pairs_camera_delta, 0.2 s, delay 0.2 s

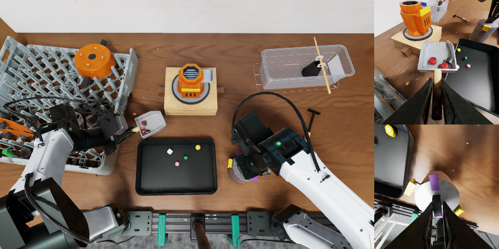R 187 127 671, 0 33 94, 92 -36 12, 17. L -177 22 701, 77 -14 63, 41 86 -30, 14. Camera 789, 0 -33 -94

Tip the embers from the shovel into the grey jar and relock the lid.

R: position x=+0 y=+0 z=+0 rotation rx=+0.0 ry=+0.1 rz=+0.3 grip=-17 | L: grip=-14
